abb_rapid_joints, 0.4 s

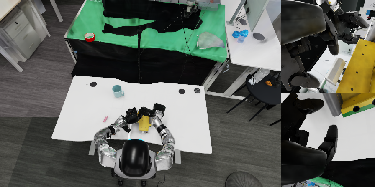R joints -44 -23 42 22 -37 51 19, 382 -106 102, -5 22 -98, 100 -1 -5, 41, tips -10 60 132, -10 111 130, -48 45 63. L joints -44 33 -77 26 92 28 38, 380 34 141, 96 -4 -26, 4 100 -1, 62, tips 3 -51 133, 1 -121 133, -40 -46 63. Camera -133 -16 1255, 51 1 -86, 5 -100 2
T_ROB_R: MoveAbsJ [-44.2,-23.5,41.6,21.8,-36.6,50.5,18.7], vmax, fine, tool0;
T_ROB_R: g_MoveTo 40.7;
T_ROB_R: Set_thumb [-10.5,60.2,132.0];
T_ROB_R: Set_index [-10.2,111.3,130.4];
T_ROB_R: Set_middle [-47.7,45.4,62.5];
T_ROB_L: MoveAbsJ [-44.5,32.7,-77.2,25.9,92.2,27.8,38.0], vmax, fine, tool0;
T_ROB_L: g_MoveTo 62.2;
T_ROB_L: Set_thumb [2.9,-50.9,133.2];
T_ROB_L: Set_index [1.3,-121.3,132.7];
T_ROB_L: Set_middle [-40.0,-46.1,63.0];

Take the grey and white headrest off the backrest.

T_ROB_R: MoveAbsJ [-45.4,-23.5,41.1,22.0,-37.4,50.8,18.3], vmax, fine, tool0;
T_ROB_R: g_MoveTo 37.2;
T_ROB_R: Set_index [-10.4,112.1,130.5];
T_ROB_L: MoveAbsJ [-44.6,32.8,-77.4,25.9,91.7,27.9,37.9], vmax, fine, tool0;
T_ROB_L: g_MoveTo 68.4;
T_ROB_L: Set_thumb [2.9,-51.2,133.2];
T_ROB_L: Set_index [1.5,-120.7,132.7];
